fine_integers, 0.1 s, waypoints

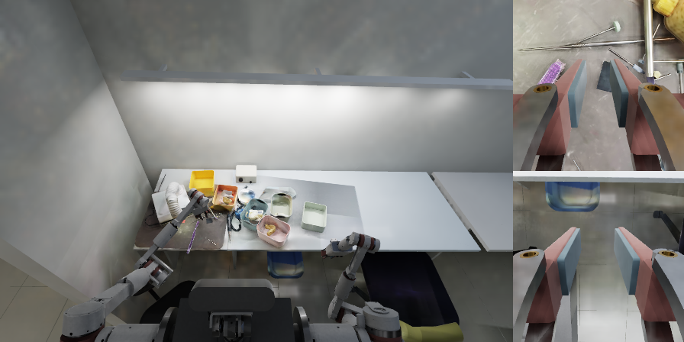R 398 -406 131, 24 1 -97, 2 -100 -1, 28. L 666 228 47, 24 -1 -97, 46 -88 12, 20. Camera -105 -30 1217, 70 -3 -72, -1 -100 3
39781,-40589,13108,-31061,-228,-3785,2845,66583,22819,4735,29627,7476,3544,1985

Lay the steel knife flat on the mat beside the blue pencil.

39785,-40547,13138,-31058,-254,-3778,2978,70078,19148,6538,29761,9041,4447,2060
